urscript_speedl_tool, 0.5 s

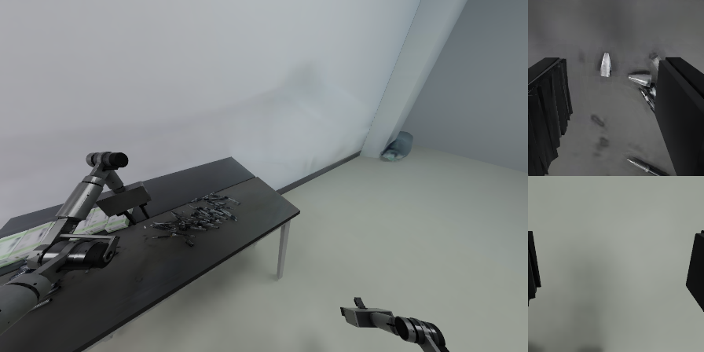R 389 879 200, -3 94 34, 100 3 0, 72. L -559 528 439, 0 100 0, 76 0 65, 40. Base. Camera 588, 0 57 82, 100 1 0

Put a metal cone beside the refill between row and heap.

speedl(in_tool([0.000, 0.000, 0.000, 0.00, 0.00, 0.00]), a=5) # right
rq_move(1) # right
speedl(in_tool([-0.011, -0.014, 0.072, 0.02, 0.00, 0.29]), a=5) # left
rq_move(212) # left
set_base([0.000, 0.000, 0.000])
